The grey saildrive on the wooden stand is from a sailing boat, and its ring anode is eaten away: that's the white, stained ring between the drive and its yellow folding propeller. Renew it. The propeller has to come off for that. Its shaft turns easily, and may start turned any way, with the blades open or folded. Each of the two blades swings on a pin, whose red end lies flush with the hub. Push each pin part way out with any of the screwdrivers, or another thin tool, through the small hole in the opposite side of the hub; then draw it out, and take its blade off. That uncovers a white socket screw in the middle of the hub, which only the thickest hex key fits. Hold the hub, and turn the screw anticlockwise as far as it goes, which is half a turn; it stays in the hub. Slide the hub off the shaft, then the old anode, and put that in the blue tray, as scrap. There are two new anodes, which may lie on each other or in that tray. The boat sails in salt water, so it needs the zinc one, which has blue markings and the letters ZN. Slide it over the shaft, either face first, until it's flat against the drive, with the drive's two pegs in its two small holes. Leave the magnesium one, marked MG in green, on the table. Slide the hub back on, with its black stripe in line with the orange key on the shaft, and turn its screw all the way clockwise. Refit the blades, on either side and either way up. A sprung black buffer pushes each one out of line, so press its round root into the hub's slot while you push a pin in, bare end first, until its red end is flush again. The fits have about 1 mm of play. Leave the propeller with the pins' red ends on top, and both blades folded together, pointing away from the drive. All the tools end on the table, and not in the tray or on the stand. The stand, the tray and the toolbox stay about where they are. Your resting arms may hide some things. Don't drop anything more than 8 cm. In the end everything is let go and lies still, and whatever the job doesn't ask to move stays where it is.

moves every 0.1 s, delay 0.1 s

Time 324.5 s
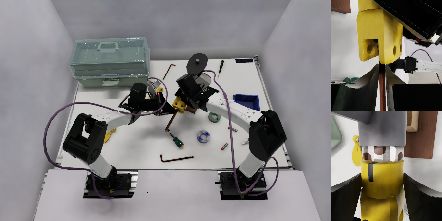C559 R518700390496566575578549461063 L508702367590535525540411478010

R500488502515500526500
R500488502515500527500
R500487502515500527500
R500490502515500527500
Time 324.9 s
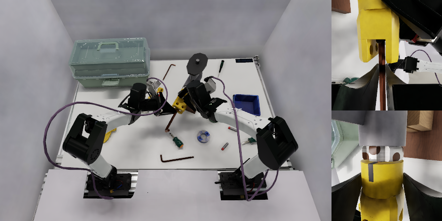C559 R518700389482554582564570468063 L508702367590535525541411478010

R500492502514500526500
R500495502514500526500
R500498501513500526500
R500498501514500527500
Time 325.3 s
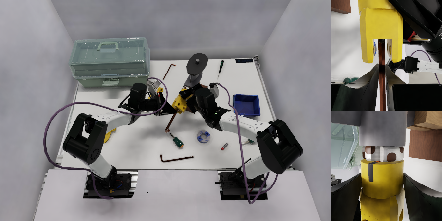C559 R519700389472541587550584477063 L508702367590535525540411477010

R499498500514500527500
R499498500514500527500
R499498500513500526500
R500498500513500526500
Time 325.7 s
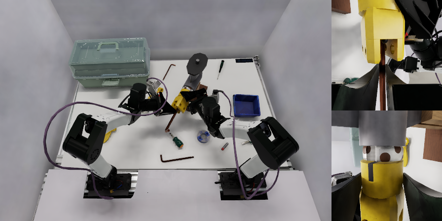C559 R519700389465519592524596490063 L508702368590535525541411477010

R500498500513500526500
R500498500509500518500
R501499500505500510500
R501500499502500503500
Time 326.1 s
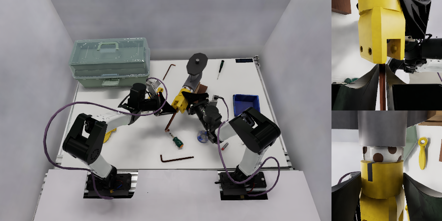C559 R519699389463503593505600499063 L507702368590535526541412477010

hold
R501501499501500501519
R501501499500500501519
R501500499501500501515
